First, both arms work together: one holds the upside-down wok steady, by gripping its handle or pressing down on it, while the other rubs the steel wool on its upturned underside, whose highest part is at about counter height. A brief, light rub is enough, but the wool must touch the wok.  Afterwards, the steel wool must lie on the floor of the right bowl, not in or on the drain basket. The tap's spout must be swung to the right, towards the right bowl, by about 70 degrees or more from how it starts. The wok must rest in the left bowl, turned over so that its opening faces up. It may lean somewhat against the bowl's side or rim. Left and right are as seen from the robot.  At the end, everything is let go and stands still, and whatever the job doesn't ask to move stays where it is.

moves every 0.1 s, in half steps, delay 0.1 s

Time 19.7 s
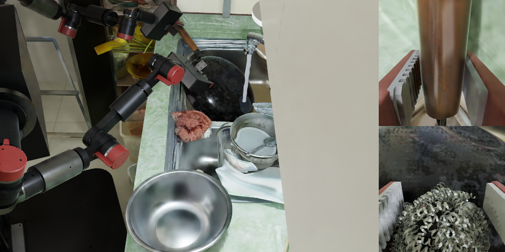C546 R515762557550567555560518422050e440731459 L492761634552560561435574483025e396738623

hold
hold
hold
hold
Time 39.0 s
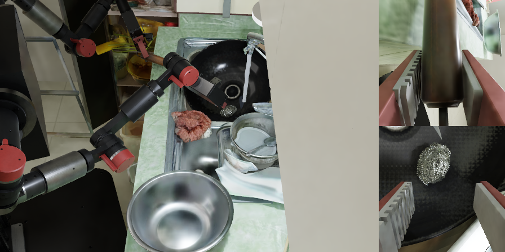C546 R525760529549581533567490427039e445729457 L463762586539536415491410458022e400752591

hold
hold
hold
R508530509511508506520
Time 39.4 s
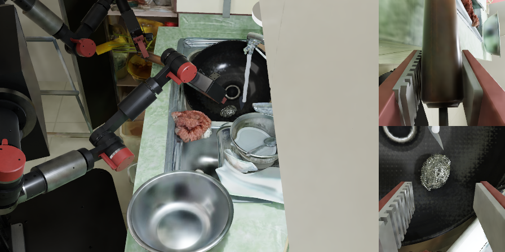C546 R525758529549580534567490426039e445729457 L463762586539536415492410458022e400752590

R518560516524516510520
R519570519530516512512
R517572518530516512500
R520562521517510507500
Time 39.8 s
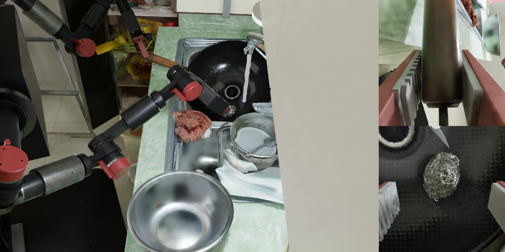C546 R528770533548577543559508420059e444733455 L463762586539536415492410458022e400752590

R524548523
R520536521
R520524517
R513520513
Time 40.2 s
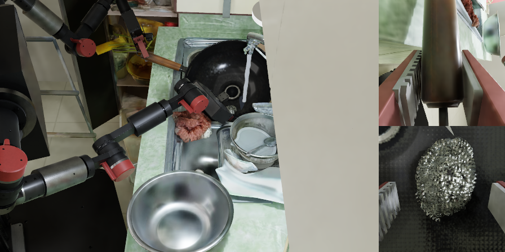C546 R532780537547576545557513419059e448732453 L463762586539536415492410458022e400752590

R512512508
R506512506
R505508504
hold
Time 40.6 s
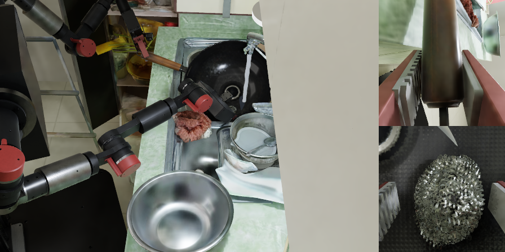C546 R535782539547576545557513419059e451728453 L464762586539536415492410458022e400751590

hold
hold
hold
R502502501500500500460
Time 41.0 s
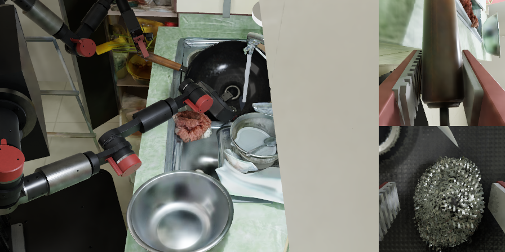C546 R535782540547576545557513419059e452727453 L464761586540536415492410458022e400751590

R501506503500500500460
R501504503500500500462
R500500500
R500500500500500500504
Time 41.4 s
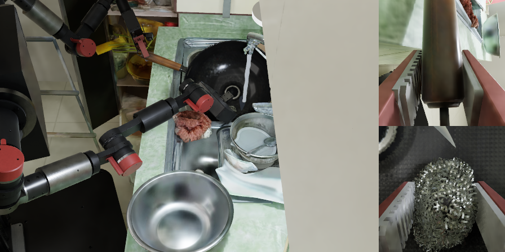C546 R536783539547576545557512419035e452727453 L464761586540536415492410458022e400751590

hold
hold
hold
hold
